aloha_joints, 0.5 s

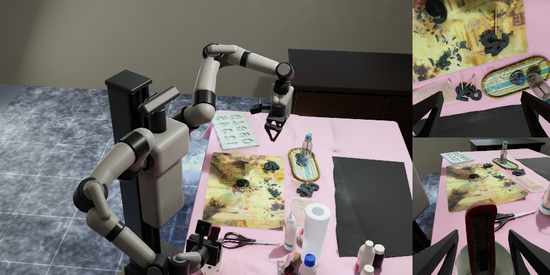R joints -61 78 -78 -97 64 -34 -82, 378 -165 138, -22 94 -25, 97 23 1, 57. L joints -44 121 -26 -117 -23 -82 -43, 299 392 211, 0 1 -100, -22 98 0, 89. Torso joints 440. Base. Camera 1006 -1074 1285, -48 67 -56, 81 58 0
[-0.765, 2.115, -0.447, -2.047, -0.395, -1.426, -0.753, 0.99, -1.065, 1.354, -1.361, -1.699, 1.126, -0.595, -1.430, 0.63, 0.440, 0.000, 0.000, 0.000]

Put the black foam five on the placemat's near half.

[-0.765, 2.115, -0.447, -2.047, -0.395, -1.426, -0.753, 0.99, -1.123, 1.434, -1.309, -1.668, 1.239, -0.529, -1.538, 0.64, 0.440, 0.000, 0.000, 0.000]
